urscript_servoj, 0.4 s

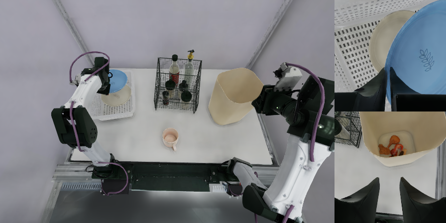R joints -21 56 90 -71 -22 -15, 210 -330 362, 84 8 -54, 10 -100 0, 28. L joints 2 98 87 -55 -31 -82, 397 384 175, 31 54 -78, 94 -7 33, 3. Camera -123 10 837, 51 2 -86, 2 -100 -1
servoj([-0.3688, 0.9747, 1.5715, -1.2339, -0.3879, -0.2682]) # right
rq_move(171) # right
servoj([0.0428, 1.7176, 1.5119, -0.9536, -0.5462, -1.4369]) # left
rq_move(245) # left

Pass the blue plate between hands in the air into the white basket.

servoj([-0.3688, 0.9747, 1.5717, -1.2322, -0.3879, -0.2682]) # right
servoj([0.0399, 1.7768, 1.2637, -0.6516, -0.5328, -1.4850]) # left
rq_move(255) # left
